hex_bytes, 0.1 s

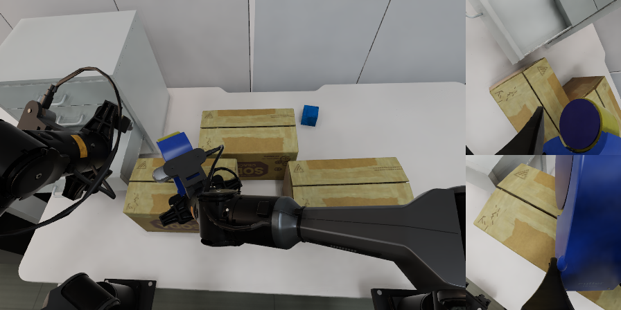R -115 495 218, -35 80 49, 87 7 49, 58. L -241 366 256, -4 81 59, 49 -50 72, 83. Camera 705, -6 84 53, 100 8 0

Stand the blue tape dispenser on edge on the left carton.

7F68008027F97F37F7D2F7FB8057FB8008008002CE
